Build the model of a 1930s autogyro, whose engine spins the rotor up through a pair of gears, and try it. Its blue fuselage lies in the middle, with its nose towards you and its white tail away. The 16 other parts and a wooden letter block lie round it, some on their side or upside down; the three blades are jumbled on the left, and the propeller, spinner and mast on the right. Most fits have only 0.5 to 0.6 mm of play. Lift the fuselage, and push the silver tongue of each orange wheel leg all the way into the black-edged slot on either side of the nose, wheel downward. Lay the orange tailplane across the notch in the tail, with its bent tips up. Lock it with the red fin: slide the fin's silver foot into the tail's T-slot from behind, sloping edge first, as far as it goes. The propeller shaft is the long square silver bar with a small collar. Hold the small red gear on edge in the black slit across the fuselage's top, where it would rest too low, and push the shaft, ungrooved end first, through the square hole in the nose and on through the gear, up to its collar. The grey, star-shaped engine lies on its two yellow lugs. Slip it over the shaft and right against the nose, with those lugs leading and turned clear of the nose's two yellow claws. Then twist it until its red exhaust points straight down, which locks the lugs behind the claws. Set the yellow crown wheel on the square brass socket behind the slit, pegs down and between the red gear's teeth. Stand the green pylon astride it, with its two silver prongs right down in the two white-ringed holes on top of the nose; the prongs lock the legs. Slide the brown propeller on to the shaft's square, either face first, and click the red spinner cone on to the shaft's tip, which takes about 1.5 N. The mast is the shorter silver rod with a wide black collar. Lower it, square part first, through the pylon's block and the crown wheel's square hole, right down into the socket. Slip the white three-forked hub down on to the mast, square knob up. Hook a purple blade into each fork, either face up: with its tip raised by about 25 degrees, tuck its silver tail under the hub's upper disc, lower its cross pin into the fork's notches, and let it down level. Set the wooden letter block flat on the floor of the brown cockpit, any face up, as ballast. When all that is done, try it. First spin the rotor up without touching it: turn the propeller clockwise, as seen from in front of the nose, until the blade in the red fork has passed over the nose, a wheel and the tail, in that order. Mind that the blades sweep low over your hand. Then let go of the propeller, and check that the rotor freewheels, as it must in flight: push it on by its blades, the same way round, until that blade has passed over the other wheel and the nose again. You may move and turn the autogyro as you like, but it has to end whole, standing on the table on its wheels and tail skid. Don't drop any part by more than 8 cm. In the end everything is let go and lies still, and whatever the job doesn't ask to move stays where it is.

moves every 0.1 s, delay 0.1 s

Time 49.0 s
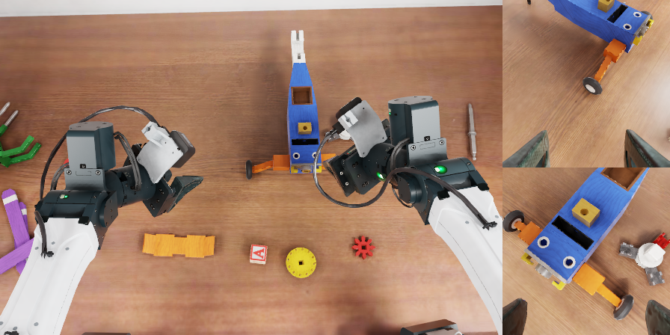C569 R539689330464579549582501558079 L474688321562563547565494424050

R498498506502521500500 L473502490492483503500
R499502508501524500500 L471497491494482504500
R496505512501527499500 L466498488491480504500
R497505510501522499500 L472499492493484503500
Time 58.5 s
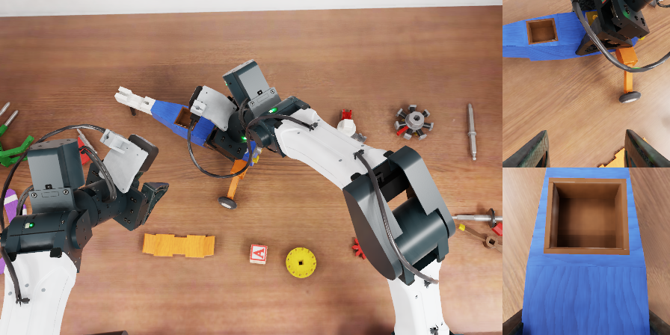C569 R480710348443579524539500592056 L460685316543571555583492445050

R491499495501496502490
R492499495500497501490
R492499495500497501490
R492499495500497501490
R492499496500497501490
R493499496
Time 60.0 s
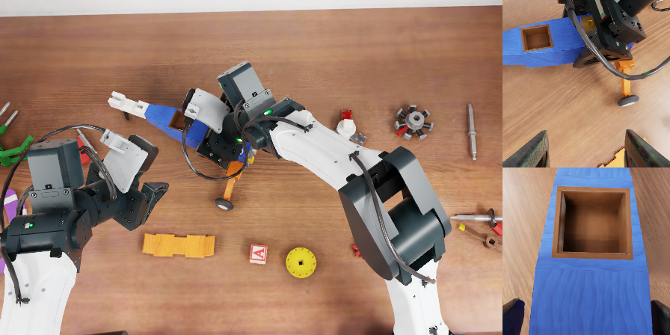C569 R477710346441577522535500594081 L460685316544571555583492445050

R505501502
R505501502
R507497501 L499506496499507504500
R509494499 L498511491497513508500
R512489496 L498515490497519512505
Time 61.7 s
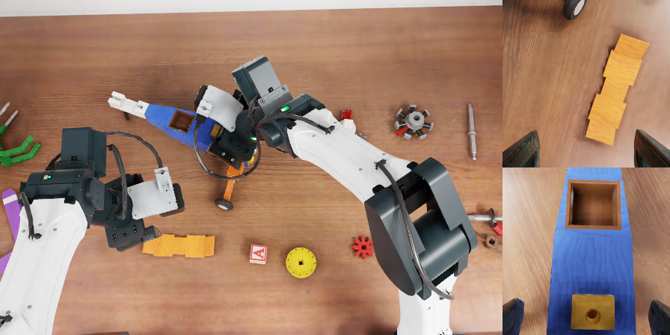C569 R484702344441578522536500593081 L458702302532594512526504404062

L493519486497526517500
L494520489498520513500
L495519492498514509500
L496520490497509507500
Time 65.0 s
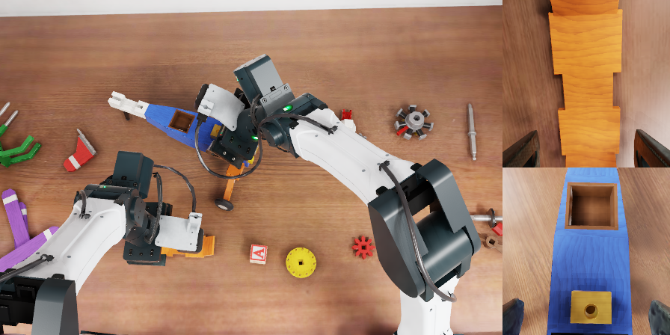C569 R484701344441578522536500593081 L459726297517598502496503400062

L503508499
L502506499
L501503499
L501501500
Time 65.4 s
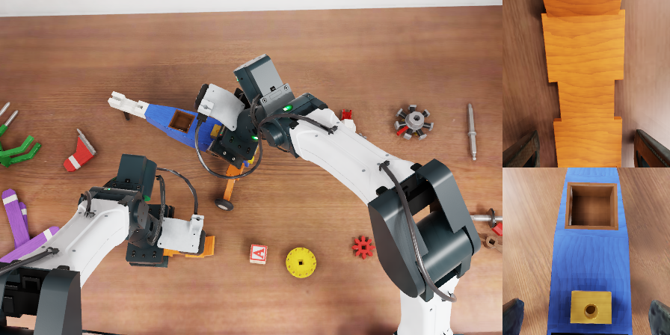C569 R484701344441578522536500593081 L459728296517599501496502400062

hold
hold
hold
hold
L501500500500499499460
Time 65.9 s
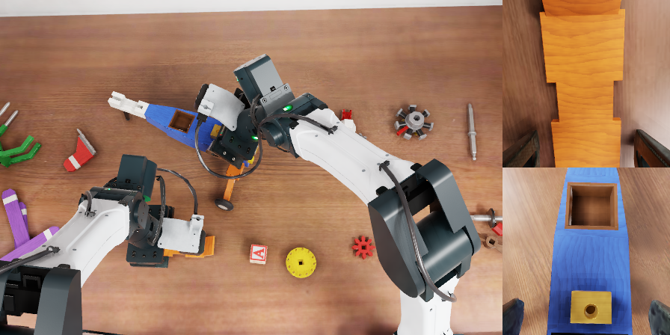C569 R484701344441578522536500593081 L459728296517599501497501400062

L501500501500499499460
L501500500500500499460
L501500500500500499460
L501500500500500499460
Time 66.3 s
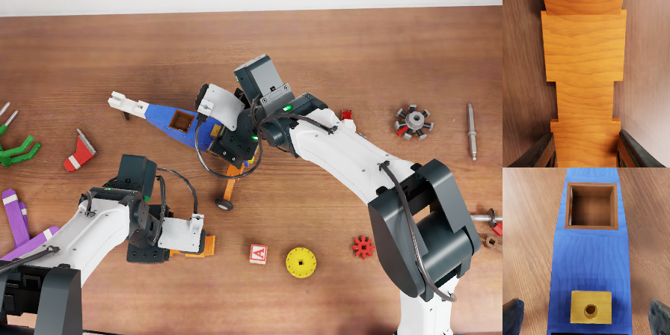C569 R484701344441578522536500593081 L459728296517599501498502400041

L501500500500500499460
hold
hold
hold
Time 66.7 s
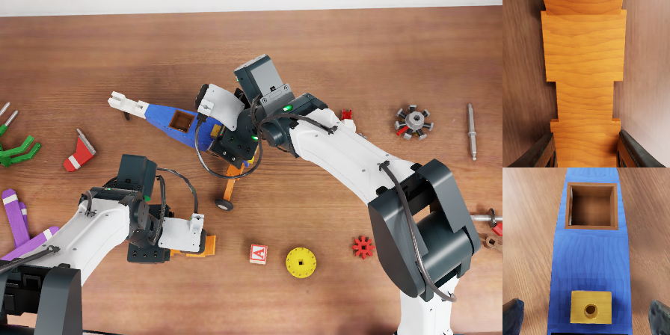C569 R484701344441578522536500593081 L460728296518598501498502400041

hold
L500493500
L500486500
L498478502501498500490
L496470507503495500490
L490462516506488500490
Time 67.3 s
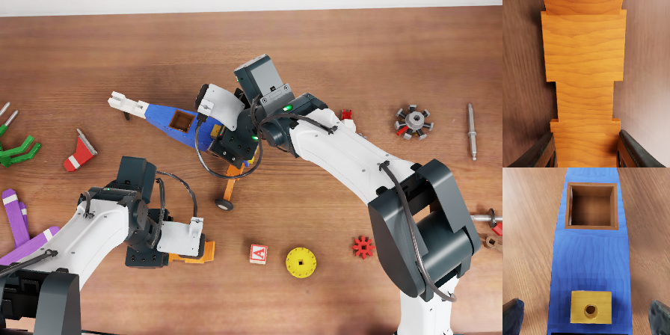C569 R484701344441578522536500593081 L459725293518598497498497400041

L484459519506481500490
L481460523506476500490
L480462526506475501490
L481464529505474501490
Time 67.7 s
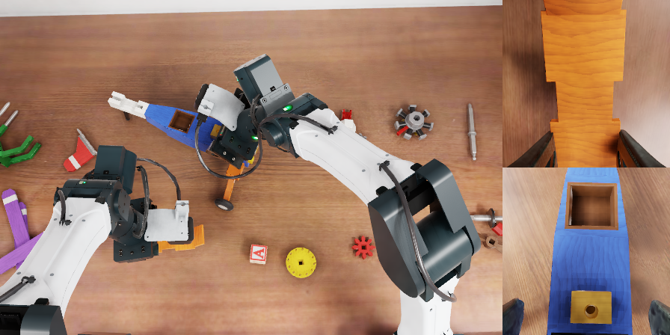C569 R484701344441578522536500593081 L454715297518598502519499402041

L481465531504473501490
L481467535504472501490
L481471537503472502490
L481475539501472502490
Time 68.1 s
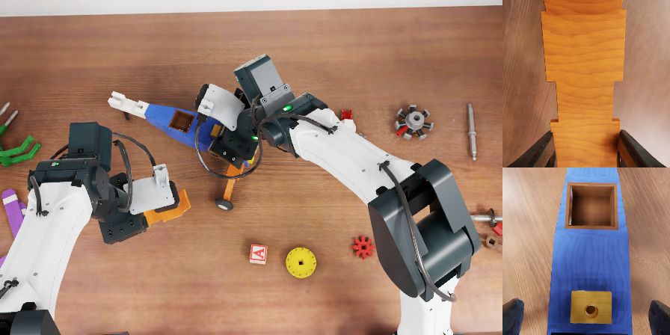C569 R484701344441578522536500593081 L449707305517598509541501409041

L481476541501472502490
L485482531501479502490
L486483532501480502490
L485483535501479502490
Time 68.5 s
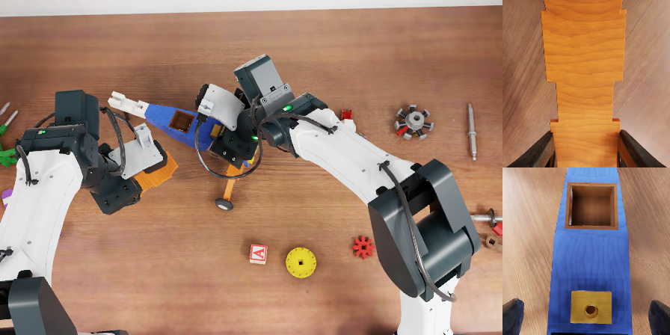C569 R484701344441578522536500593081 L446702317515598512563500422041

L485484534501481503490
L486485536501481503490
L486485539501480503490
L486486539502481503490
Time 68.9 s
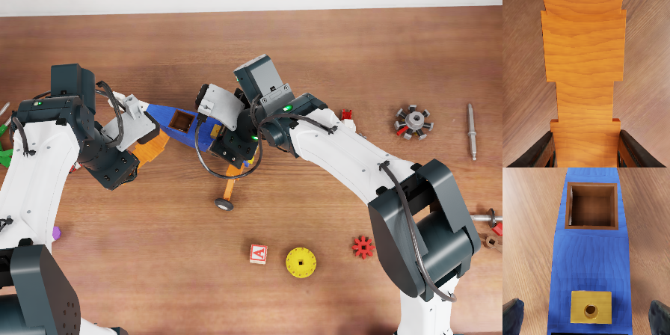C569 R484701344441578522536500593081 L443699328512598514576500435041

L487487540502480503490
L487487542501480503490
L488487545501480503490
L489491542501482503490
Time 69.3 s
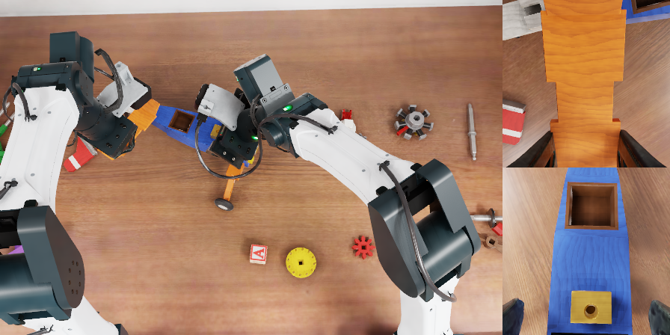C569 R484701344441578522536500593081 L441697340510598515585500447041

L491494537501484503490
L492495531501486503490
L493495526501489503490
L494494521502491503490
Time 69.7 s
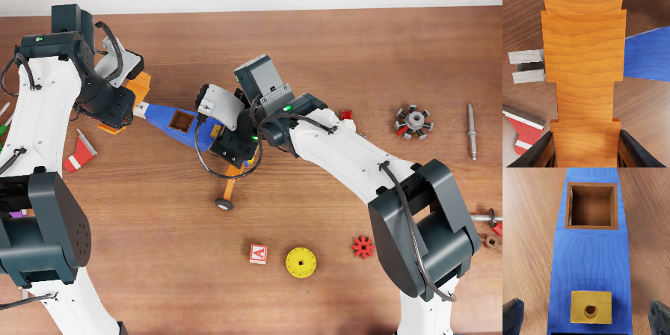C569 R484701344441578522536500593081 L439698352507598516593500462041

L495494514502494503490
L496497508501496503490
L497500506501498503490
L497502505501499503490
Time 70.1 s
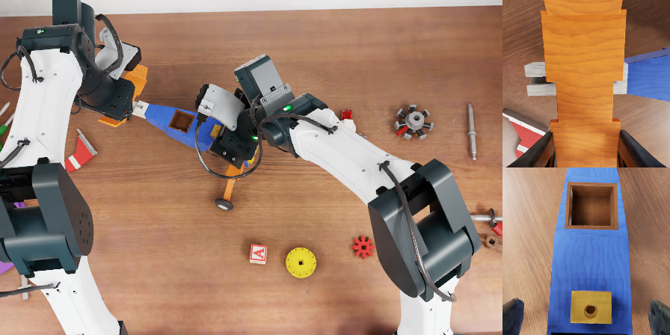C569 R484701344441578522536500593081 L438698354507598517594499466041

L497504504501499503490
L497507504501499503490
L497510501499499503490
L497508499499499503490
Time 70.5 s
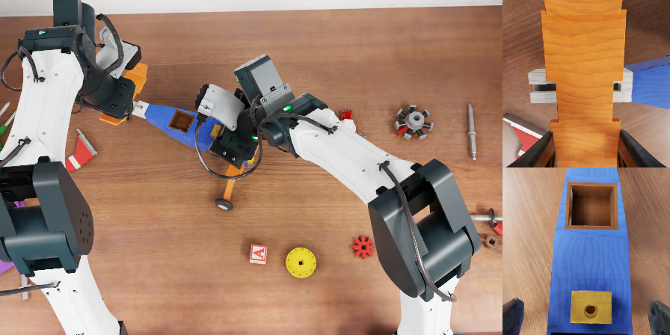C569 R484701344441578522536500593081 L438700355506598518594500467041

L497506500499499503490
L497504499499500503490
L497502500499500503490
L497502500499500503490
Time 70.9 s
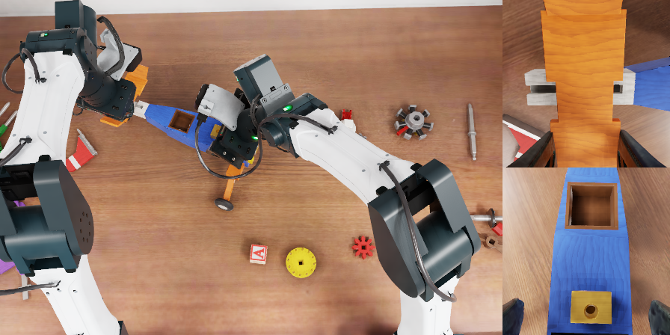C569 R484701344441578522536500593081 L438700355506598518594500467041

L497502500499500503490
L498502500
hold
hold
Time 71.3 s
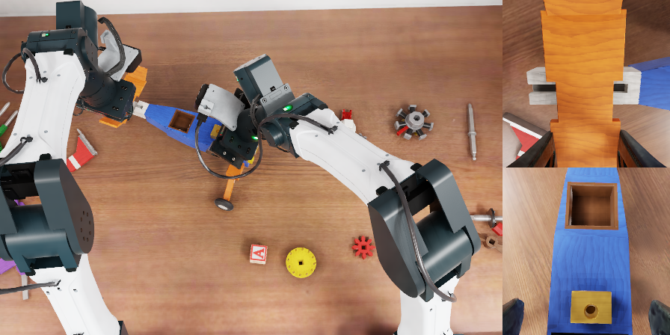C569 R484701344441578522536500593081 L437701355504598517594502467041

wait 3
L500502501
L501505501
L501507501
L501507501
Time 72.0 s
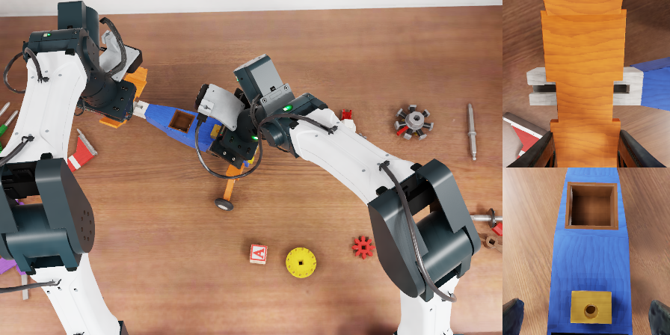C569 R484701344441578522536500593081 L437702355504598518594502467041

L501507499
L501506498
L500505498
L500504498
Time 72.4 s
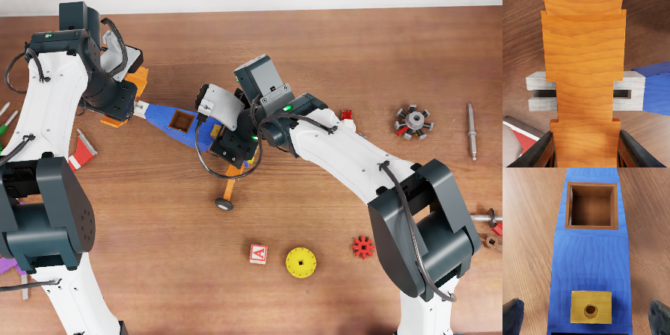C569 R484701344441578522536500593081 L437703356504598517594502467041

L500502499
hold
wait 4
L500503500500501499490
L500506500
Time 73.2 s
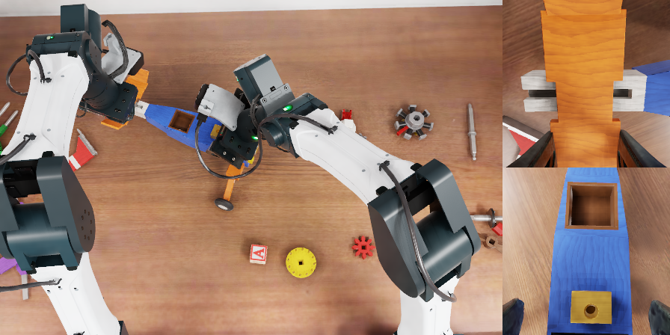C569 R484701344441578522536500593081 L437704355504598517594502467041

L500506500
L500504500
L500502500
hold
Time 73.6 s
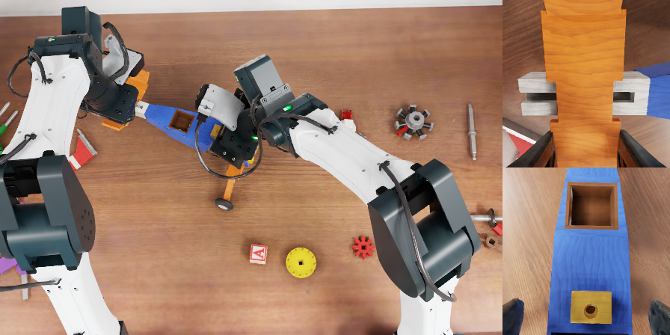C569 R484701344441578522536500593081 L438705355504598517594502467041

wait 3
L501503500
L501504500
L501503500
L500502499
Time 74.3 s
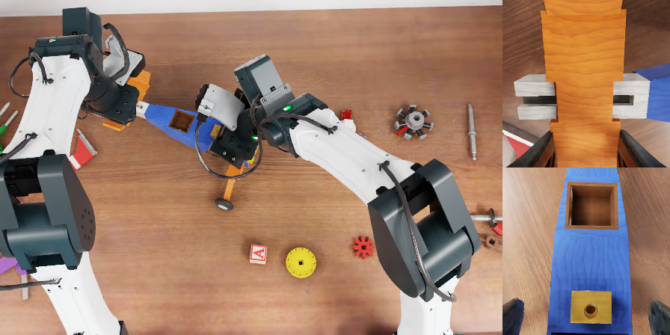C569 R484701344441578522536500593081 L438705356504598517594502466041

L500502499
L500502499
L501504499
L500506499
L500506499
L500506499
L500506499
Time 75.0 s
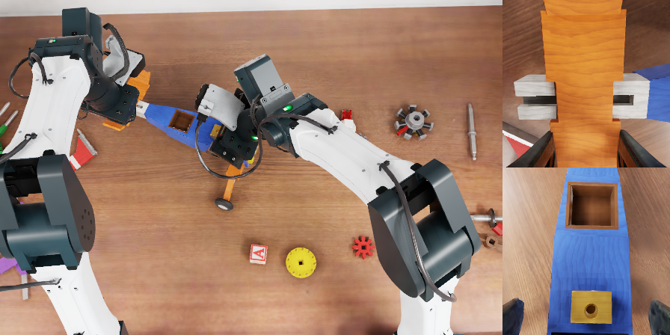C569 R484701344441578522536500593081 L438705356505598518594502466041

L500505499
L500506499
L500505499
L501505499
L501506499
L500506499
L500505498
L500505498
L500505498
L500505498
L500505498
L500505498
L500505498
L499504498
L499503498
L499503498
L499503498
L499503498
L500503500
L499503501
L501502501
L502503501
L502503500
L501502499
L500502499
L499503499
L499504499
L500506500
L500505500
L500505499
L500505500
L501505499
L501505499
L500506500
L500506499
L500506499
L501505499
L501505499
L501506499
L500506499
L500506499
L500505499
L501505499
L500502499
L500499499
L500495499
L500492500
L500492500
L499492502
L500492502
L500492502
L499492502
L500492502
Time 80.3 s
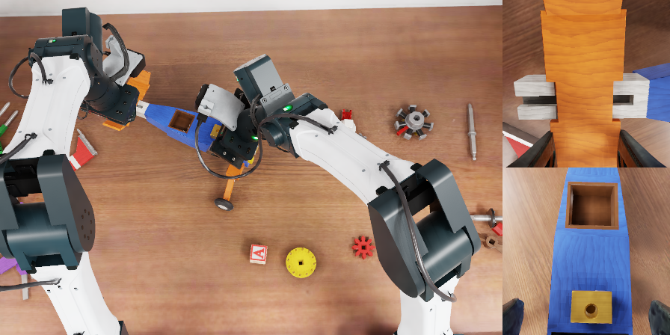C569 R484701344441578522536500593081 L438705355505598517594501466041

L499493503
L499493504
L499494504
L499495503
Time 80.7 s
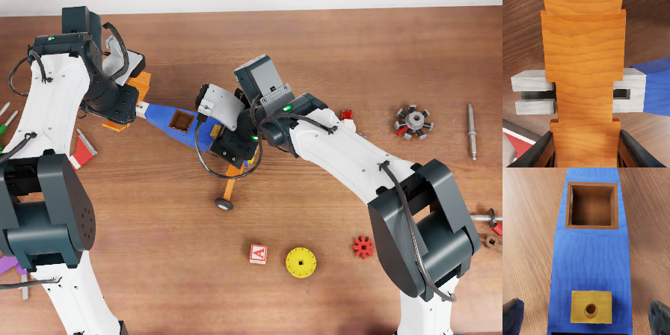C569 R484701344441578522536500593081 L438705355505599516594501465041

L500497502
L500497501
L500497501
L500498501
L500498501
L500498501
L500498500
hold
L499501500
L499504499
L499504499
L499504498
